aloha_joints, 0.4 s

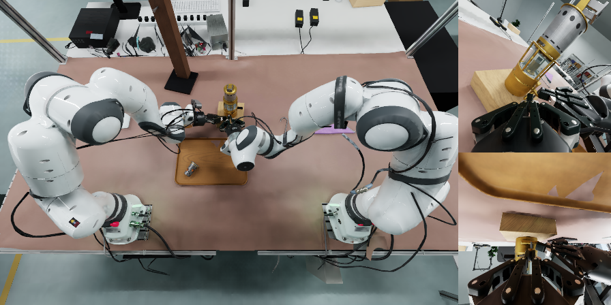R joints 33 38 32 -115 -119 119 -40, 450 23 105, 88 19 -43, -21 98 0, 9. L joints -38 34 5 -125 -128 119 119, 463 51 82, 18 -94 -30, -69 -33 64, 0. Camera -53 17 935, 35 1 -94, -1 -100 -1
[-0.666, 0.585, 0.090, -2.189, -2.238, 2.082, 2.077, 0.00, 0.570, 0.660, 0.556, -2.011, -2.071, 2.072, -0.692, 0.10]

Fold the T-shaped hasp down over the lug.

[-0.666, 0.585, 0.090, -2.189, -2.238, 2.082, 2.077, 0.00, 0.570, 0.660, 0.556, -2.011, -2.071, 2.072, -0.692, 0.25]
